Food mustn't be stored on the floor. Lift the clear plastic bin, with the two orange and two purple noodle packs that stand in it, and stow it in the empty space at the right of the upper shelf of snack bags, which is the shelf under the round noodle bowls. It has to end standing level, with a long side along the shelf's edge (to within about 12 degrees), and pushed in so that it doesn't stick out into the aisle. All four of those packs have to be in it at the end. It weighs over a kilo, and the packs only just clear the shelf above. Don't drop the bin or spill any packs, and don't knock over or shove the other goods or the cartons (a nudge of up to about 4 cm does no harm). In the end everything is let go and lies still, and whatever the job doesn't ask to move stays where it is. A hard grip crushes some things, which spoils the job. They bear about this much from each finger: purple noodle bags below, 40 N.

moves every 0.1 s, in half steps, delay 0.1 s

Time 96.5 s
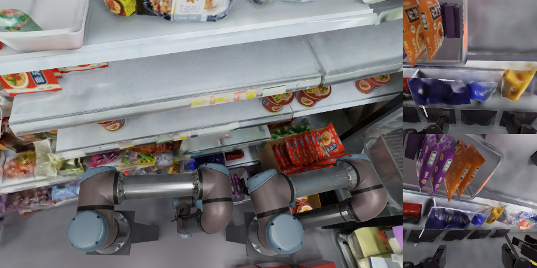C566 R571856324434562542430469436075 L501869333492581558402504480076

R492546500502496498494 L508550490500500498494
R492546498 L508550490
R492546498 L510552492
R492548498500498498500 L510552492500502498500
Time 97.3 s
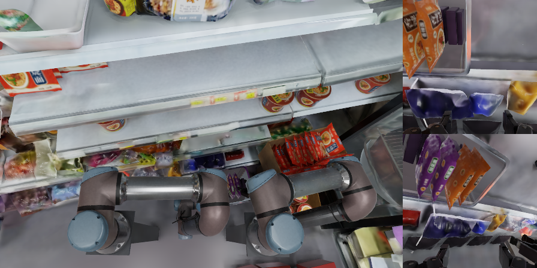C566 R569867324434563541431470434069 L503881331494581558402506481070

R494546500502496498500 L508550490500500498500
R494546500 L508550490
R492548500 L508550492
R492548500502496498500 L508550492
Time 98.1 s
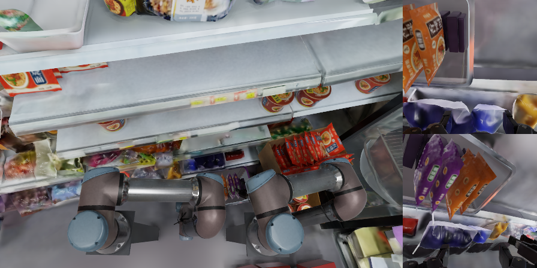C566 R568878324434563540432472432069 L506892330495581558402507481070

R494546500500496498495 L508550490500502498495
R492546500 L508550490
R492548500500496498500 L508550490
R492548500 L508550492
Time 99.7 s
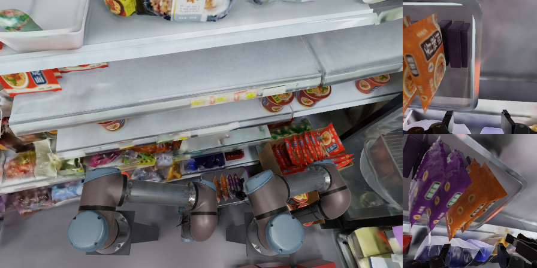C566 R565895324433564537435474429065 L510910327497581558402509482066

R496516500502498500500 L502518496
R496514500 L500516496
R498514500 L500516496500500498500
R498512500 L500514498
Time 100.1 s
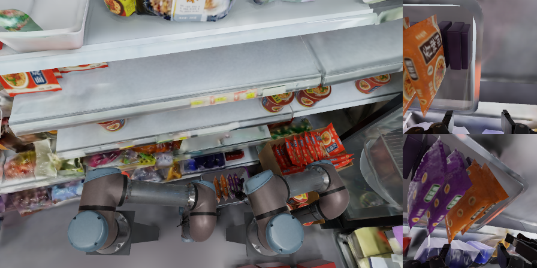C566 R565897324433564537435474428065 L510912326497581558402509482066

R498512500 L500512498
R498510500 L500510498
R498510502 L500510498
R498510502 L500510498
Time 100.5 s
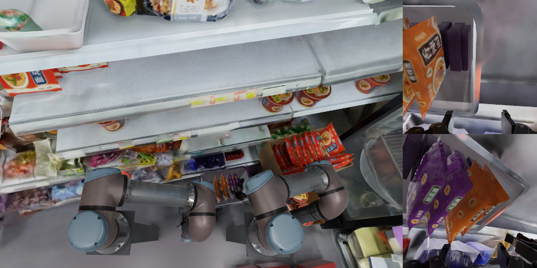C566 R564898324433564537436474428065 L511914326497581558402510482066

R498508502 L500510498
R498508500 L500510498
R498508500500498498500 L500510498
R498508500 L500510498
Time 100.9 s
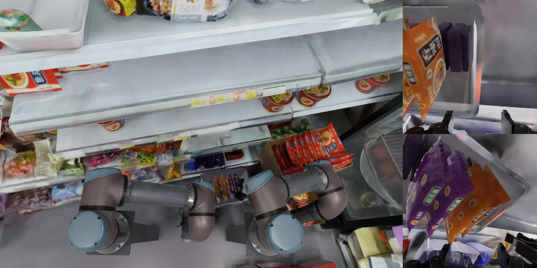C566 R564899324433564537436474428065 L511915326498581558402510482066

R498510500 L500510498
R500510500 L500510498
R500508500 L500508498
R500506500 L500506498
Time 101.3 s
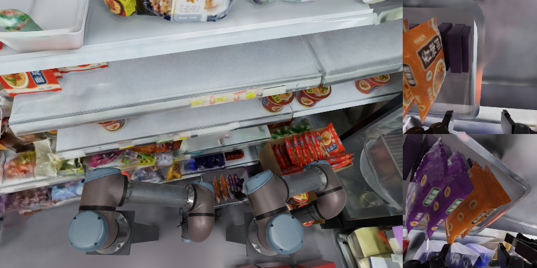C566 R564900324433564537436475427065 L511916326498581558402510482066

R500504500 L498504498
L498504498
hold
hold
hold
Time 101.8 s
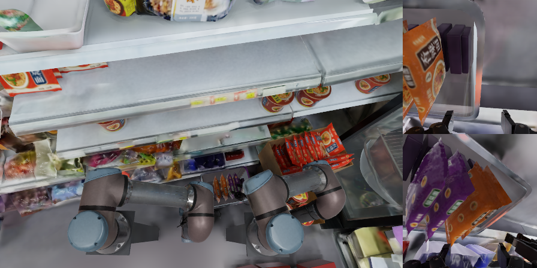C566 R564901324433564537436475427065 L511916325498581558402510482066

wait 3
L502510502
L504522504
L504534506
L504542508
L504546508
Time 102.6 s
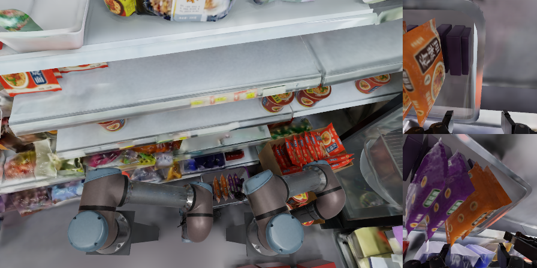C566 R564901324433564537436475427065 L511919326498581558402510482066

L504548508
L504548508
L504548510500498500500
L504536508
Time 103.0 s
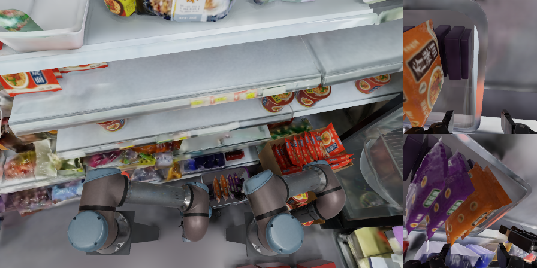C566 R564901324433564537436475427065 L512924326498581558402510482066

L502534508500498500478
L502534506500498500478
L500534506500500500478
L500534506
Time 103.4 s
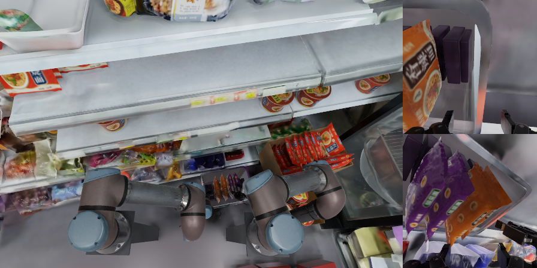C566 R564901324433564537436475427065 L512929327497581558402510481058

L500532506500500500494
L500530504
L500528504
L500524504
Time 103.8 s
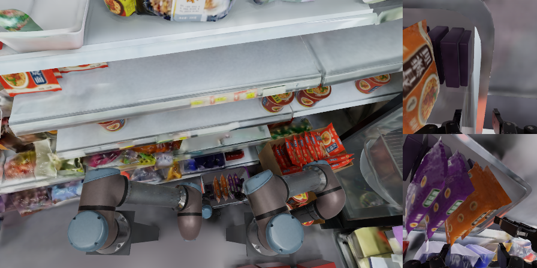C566 R564901324433564537436475427065 L512933328497581558402510481044

L500522504
L500520504
L500518504
L500516504
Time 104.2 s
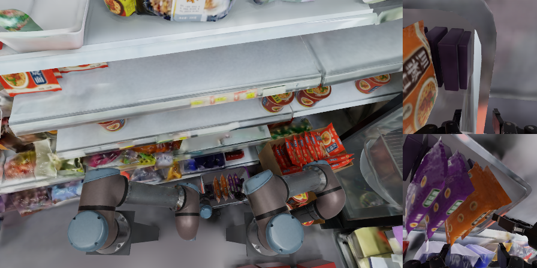C566 R564901324433564537436475427065 L512936328497581558402510481044

L500514504
L500514504
L500512502
L500512502
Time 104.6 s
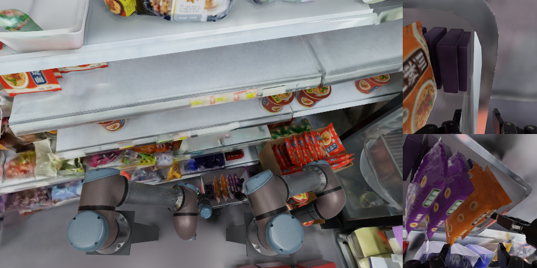C566 R564901324433564537436475427065 L512937328497581558402510481044

L500510502
L500508502
L500508502
L500508502
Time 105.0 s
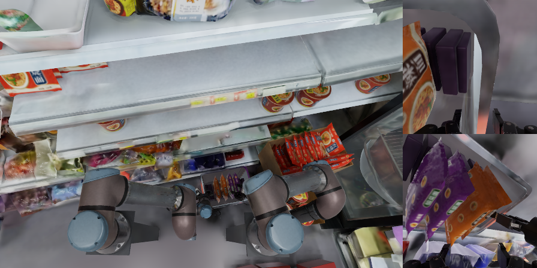C566 R564901324433564537436475427065 L512939328497581558402510481044

L500508502
L500508502
L500508502
L500508502
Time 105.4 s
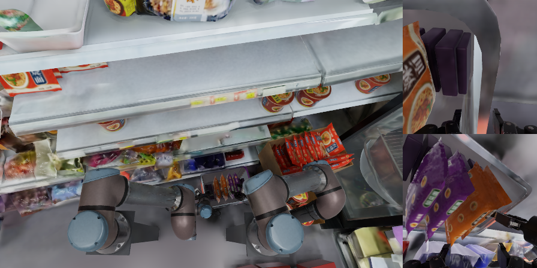C566 R564901324433564537436475427065 L512940328497581558402510481044

L500508502
L500506502
L500504502500500500460
L500504502500500500460
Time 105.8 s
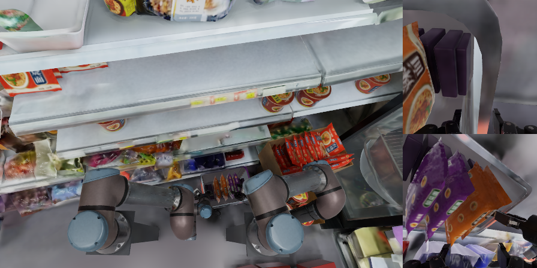C566 R564901324433564537436475427065 L512941329497581558402510481044

L500502502500500500460
hold
L500500502500500500472
L500500502500500500487
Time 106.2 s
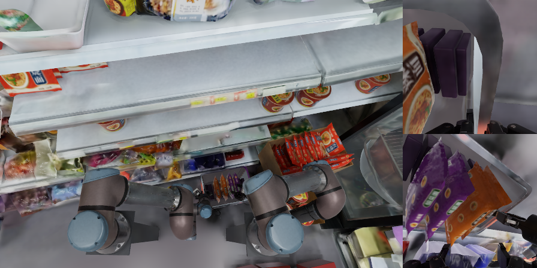C566 R564901324433564537436475427065 L512941329497581558402510481009

L498500502500500500495
L498500500500500500495
L498500500500500500495
hold
L495500488500496500495
L491500478500492500495
L488500465500488500495
L488500457500486500495
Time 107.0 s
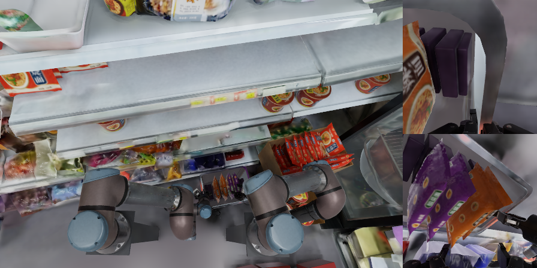C566 R564901324433564537436475427065 L512941328497581558403511480005

L488500453498486500495
L486500451498486500495
L486500449498486500495
L486500449500486500495
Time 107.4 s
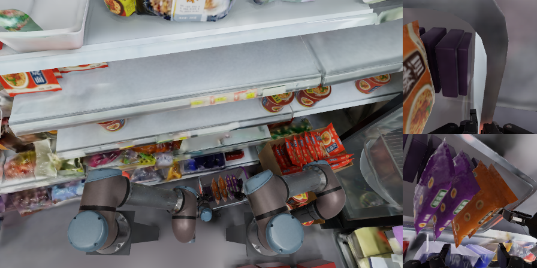C566 R564901324433564537436475427065 L510941323493581558404511474005

L486500449500484500495
L486500449500484500495
L484500449500484502495
L484500449500484502495
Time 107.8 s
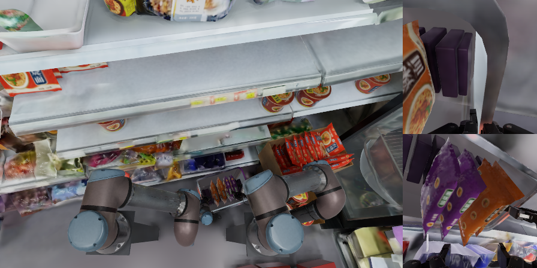C566 R564901324433564537436475427065 L508941318490581557406511468005

L484500449498484502495
L484500449498484500495
L500500500500500500495
L500500500
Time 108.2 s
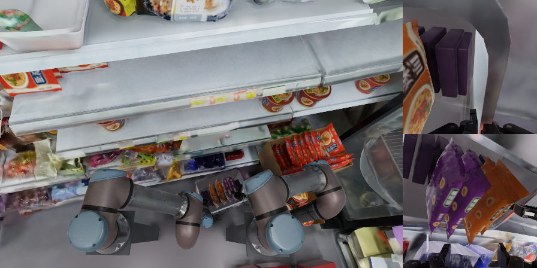C566 R564901324433564537436475427065 L506941314487581557407510464005

L504500508
L507500518
L511500525
L513500531
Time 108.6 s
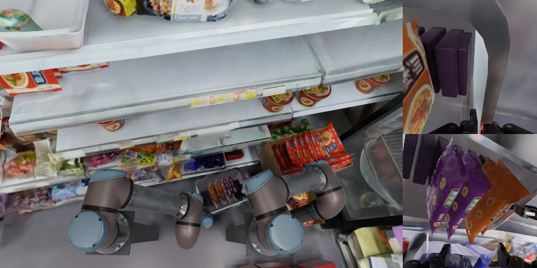C566 R564901324433564537436475427065 L506941314487581557407510464005

L514500535
L516500537
L516500539
L516500537
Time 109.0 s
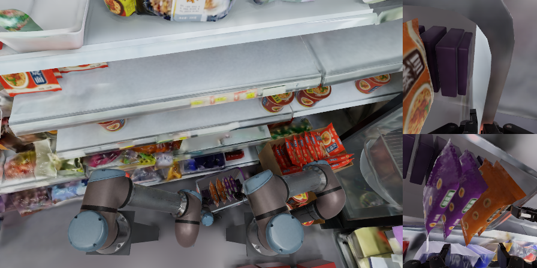C566 R564901324433564537436475427065 L507941317487581557407510465005

L513500529
L507500516
L504500508
L504500504
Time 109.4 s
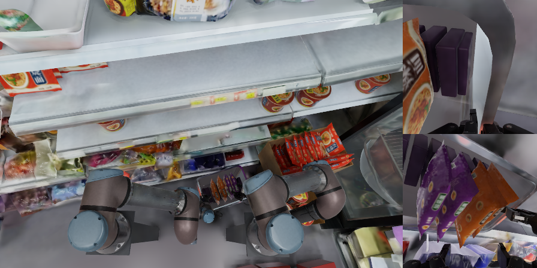C566 R564901324433564537436475427065 L509941321487581557407510465005

hold
hold
hold
hold
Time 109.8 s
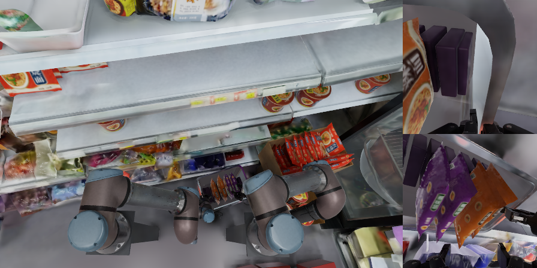C566 R564901324433564537436475427065 L509941321487581557407510465005

L498490498498502504495
L498480498498502506495
L486480491498502506495
L481482487
L471488483
L465494478
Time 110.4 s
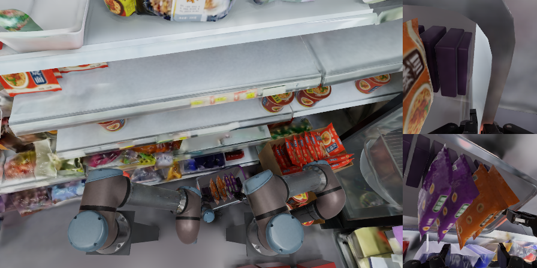C566 R564901324433564537436475427065 L507939321486581557407508465005

L463496478
L463496476
L461496476498502498495
L463496476
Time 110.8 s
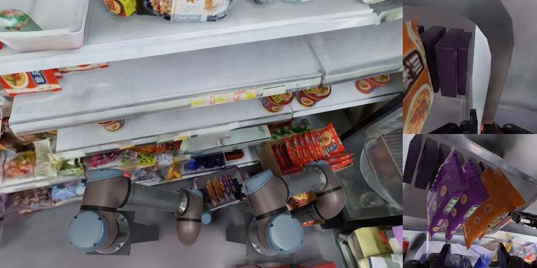C566 R564901324433564537436475427065 L502939319485581556406507465005

L463496474
L465498472500498500495
L465498468500496500495
L468498466500494500495
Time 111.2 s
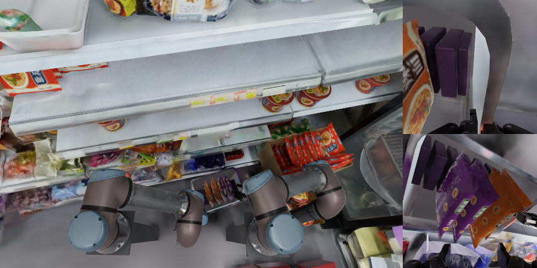C566 R564901324433564537436475427065 L497939316486582556406507466005

L466498466500492500495
L466498466500492498495
L468496466500492498495
R500502498 L470496464500492498495
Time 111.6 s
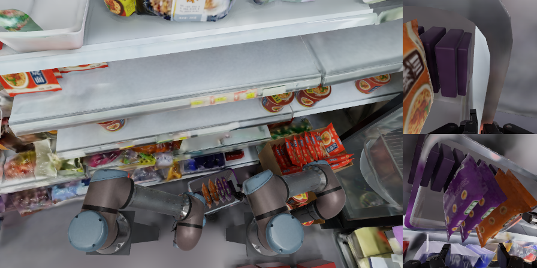C566 R564901324433564537436475427065 L492939312484582556407507463005

R500506496 L472496461500492500495
R500508496 L476498459500490500495
R498510494500498500500 L476498457500490500495
R496510494 L476498457500490500495
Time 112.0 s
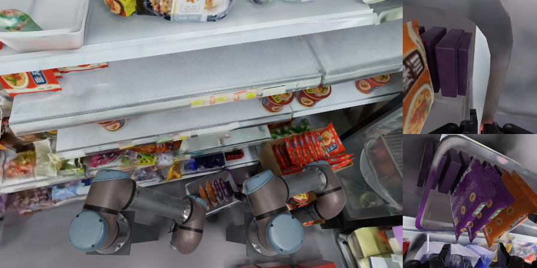C566 R564901324433565537436475427065 L488939308482582555409508460005

R496514492 L478498455500488500495
R496518490498496500500 L482498453500488500495
R497520488 L486498451500486500495
R497522486498496500500 L488498449500486500495
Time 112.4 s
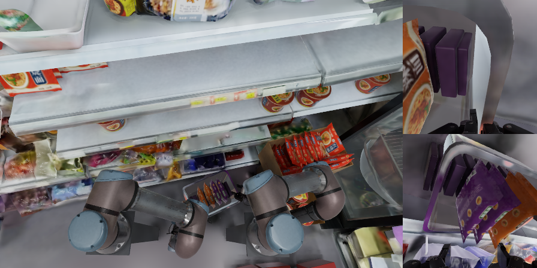C566 R564903323433565536437475427065 L485939303480582554411507455005

R497522486498496500500 L488496449500486500495
R497522486498496500500 L488496449500486500495
R497522486498496500500 L495496448500486500495
R497524486498496502500 L499498448500484500495
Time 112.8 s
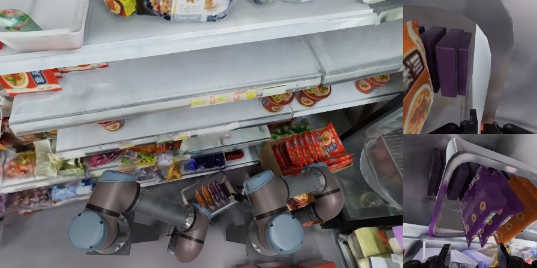C566 R564905322432565534438474426065 L484939298477582553414507450005

R497524486498496502500 L503498448500484500495
R497524486498494502500 L505498446500484500495
R497522486 L505498446500484500495
R497522486 L507498448500484500495
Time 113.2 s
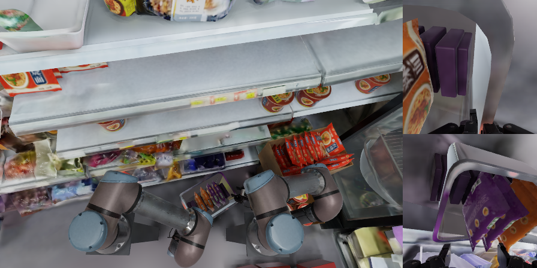C566 R564908320431565532439474425065 L483939292473582551417507445005

R497516488 L508498458500488498495
R496514490 L510498460500488498495
R496510492 L512500465500488498495
R498510494500498500500 L514500465500488498495
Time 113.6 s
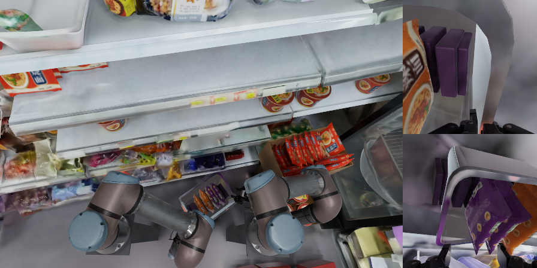C566 R564910319431565531440473424065 L483939287470582550420507440005

R498508494 L516502465500488498495
R498508496 L516502467500490498495
R496508496 L514502469502490498495
R496506496 L513500471502492500495
